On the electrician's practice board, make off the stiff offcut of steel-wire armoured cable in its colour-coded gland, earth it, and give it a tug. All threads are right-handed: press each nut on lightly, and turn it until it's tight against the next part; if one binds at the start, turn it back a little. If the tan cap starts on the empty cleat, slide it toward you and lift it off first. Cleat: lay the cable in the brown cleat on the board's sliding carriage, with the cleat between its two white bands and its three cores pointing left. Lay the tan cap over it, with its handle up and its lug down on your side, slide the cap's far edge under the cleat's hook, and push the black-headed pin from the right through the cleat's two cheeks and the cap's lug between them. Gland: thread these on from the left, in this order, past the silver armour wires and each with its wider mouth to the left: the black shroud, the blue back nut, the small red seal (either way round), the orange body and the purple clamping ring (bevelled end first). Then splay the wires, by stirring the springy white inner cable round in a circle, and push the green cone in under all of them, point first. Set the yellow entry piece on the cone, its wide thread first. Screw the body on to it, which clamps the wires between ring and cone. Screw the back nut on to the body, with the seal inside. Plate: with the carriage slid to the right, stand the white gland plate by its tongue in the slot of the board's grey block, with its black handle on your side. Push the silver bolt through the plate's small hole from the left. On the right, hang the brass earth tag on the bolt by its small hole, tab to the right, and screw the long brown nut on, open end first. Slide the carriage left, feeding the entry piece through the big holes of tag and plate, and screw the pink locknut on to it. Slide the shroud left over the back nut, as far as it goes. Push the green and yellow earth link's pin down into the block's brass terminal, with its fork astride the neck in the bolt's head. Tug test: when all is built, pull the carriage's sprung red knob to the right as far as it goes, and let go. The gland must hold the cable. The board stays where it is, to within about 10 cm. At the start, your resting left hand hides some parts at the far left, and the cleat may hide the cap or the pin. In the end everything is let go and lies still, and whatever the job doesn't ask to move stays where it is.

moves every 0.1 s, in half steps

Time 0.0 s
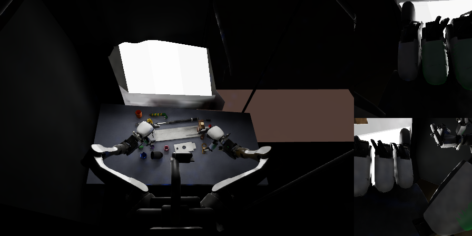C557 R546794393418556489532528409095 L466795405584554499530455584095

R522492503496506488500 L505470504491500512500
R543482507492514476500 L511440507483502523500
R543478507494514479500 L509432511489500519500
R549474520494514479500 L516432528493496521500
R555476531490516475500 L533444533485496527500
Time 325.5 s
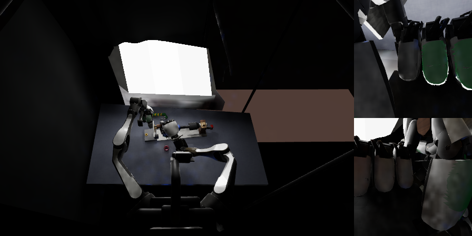C557 R474791419416538539508579440020 L458791418569554452488574566018

R492496499
R491496502
R491498502
R491500502
R492500499
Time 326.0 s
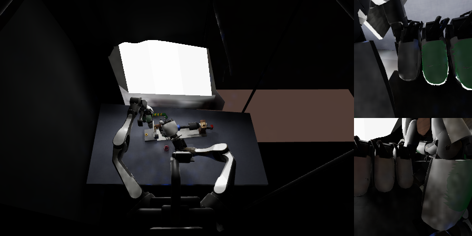C557 R473791419416538539508579440020 L458791418569554452488574566018

R492498499
R494498499
hold
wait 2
R496498498
R494498499
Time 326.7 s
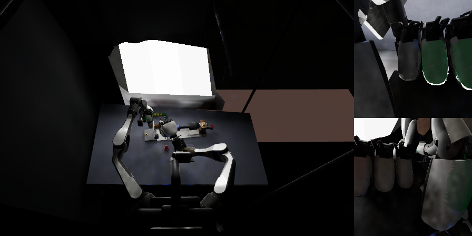C557 R472791419416538539508579440020 L458791418569554452488574566018

R494498499483498498490
R494498499468498497490
R497496500458496495490
R496496498458494495490
R496496498458494495490
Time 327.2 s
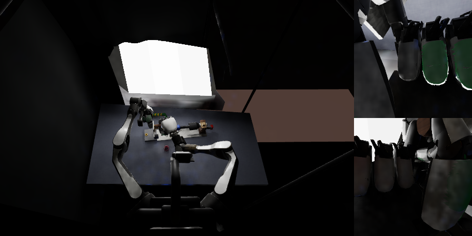C557 R472791419417550527510560421020 L458791418569554452488574566018

R496496498458496495490
R496496498459496496490
R495498496458496498490
R495498496458496498490
R495498496458496498490
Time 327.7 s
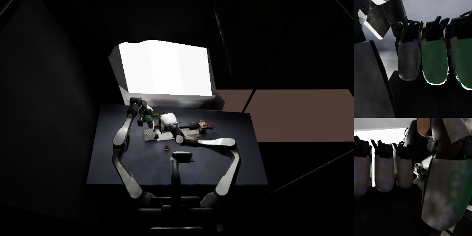C557 R472791419420559509513533407020 L458791418569554452488574566018

R498498497458496498490
R496498495458496498490
R495498496456498499490
R493498498457498500490
R493498498457498500490
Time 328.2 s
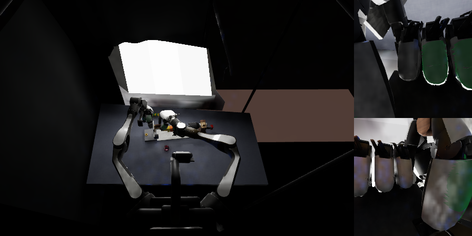C557 R472791419423562487516499401020 L458791418569554452488574566018

R492498496457500500490
R493498498456502502490
R493498498454502500490
R493498498454502500490
R492498496453502498490
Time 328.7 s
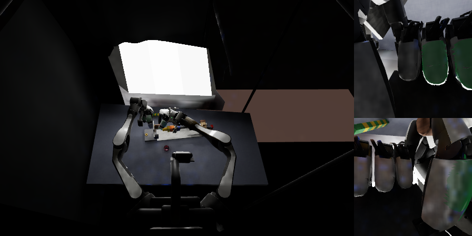C557 R472791419426556463518463409020 L458791418569554452488574566018

R493498498468504502490
R492498496486504501490
R495500496
R496498498
R496500498
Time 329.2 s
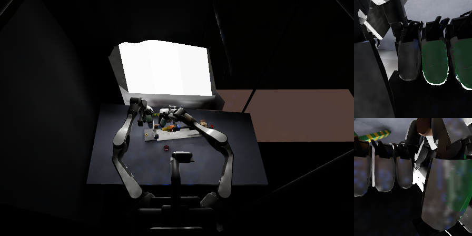C557 R472791419426553459516454412020 L458791418569554452488574566018

R498500497
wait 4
R499500498498500501524
R499500498498500501524
R499500498498500501519
R502502503502500499511
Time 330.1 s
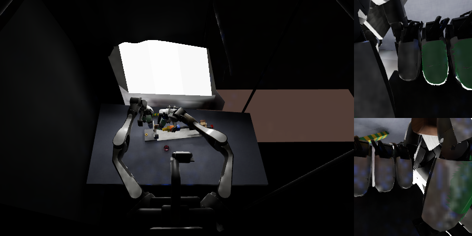C557 R471790418425551458516453413031 L458791418569554452488574566018

R504502505502500499508
R505502504502500499506
R502500503502500499505
R502500503
hold
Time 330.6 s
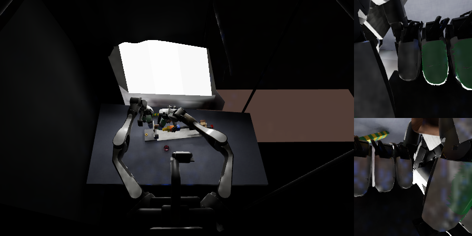C557 R471791419425552458516453413034 L458791418569554452488574566018

R525492516498498491514
R549482530498494484514
R551472539496498485511
R555486535496500485517
R562508528497498482515
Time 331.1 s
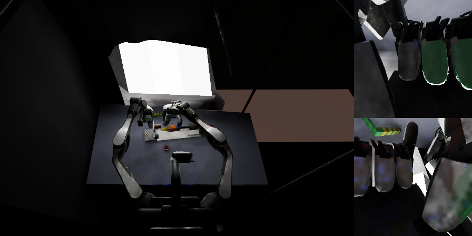C557 R482788425435561455515452414047 L458791418569554452488574566018

R558518519495496484513
R557530509495496484515
R556536500495498484513
R552540492495496484510
R536528495496498488507
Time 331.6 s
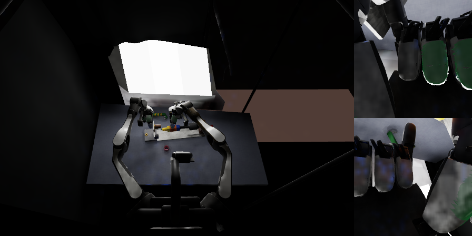C557 R494795426446567450513447416059 L458791418569554452488574566018

R529522495497498490505
R525522490498498491500
R524522489498498491500
R524522489498498491500
R518518491499498493500
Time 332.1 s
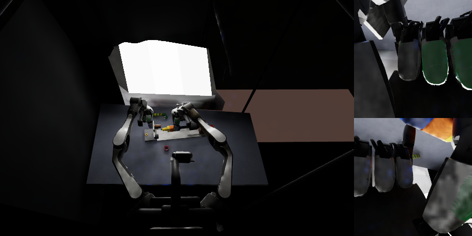C557 R499799424451570448510446417060 L458791418569554452488574566018

R512512493
R512512493499498496500
R514512495
R514512495499500496500
R511510494499500496500
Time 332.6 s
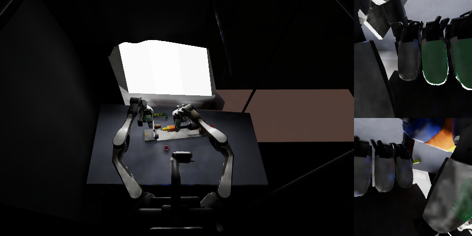C557 R501802423454572447509445417060 L458791418569554452488574566018

R508506497499500496460
R504502499499500498460
R502502499500500500469
R502502499500500500484
R502500499499498498484
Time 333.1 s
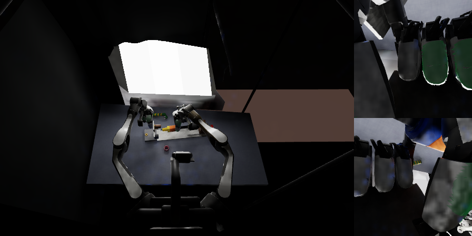C557 R502803422455572447509445417040 L458791418569554452488574566018

R502500499499500498484
hold
hold
hold
hold
R498500497
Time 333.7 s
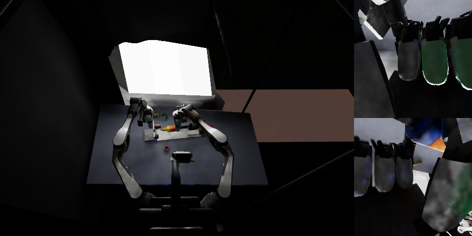C557 R502803422455572447509445417040 L458791418569554452488574566018

R493498498
R490496497
R489496499
R486496498
R483494498
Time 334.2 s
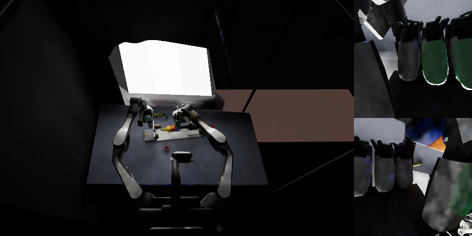C557 R502803422456573447508445417040 L458791418569554452488574566018

R483494498
R484496499
R487494500
R487494500
R487494500
R487494500
R489496499
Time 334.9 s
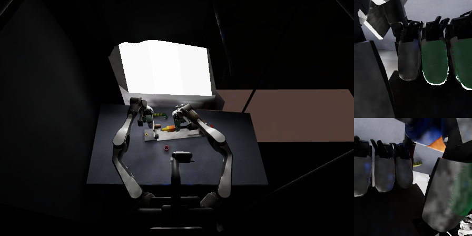C557 R501803422457573447507444417040 L458791418569554452488574566018

R490496500
R493496501
R494498499
hold
hold
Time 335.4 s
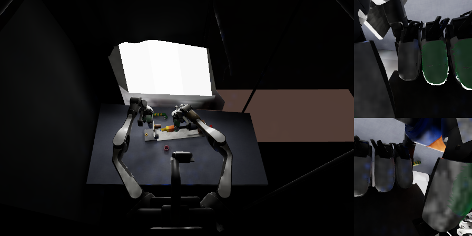C557 R500803422456572447508444417040 L458791418569554452488574566018

hold
R486498501
R473496501
R467496500
R469496499
R474498500
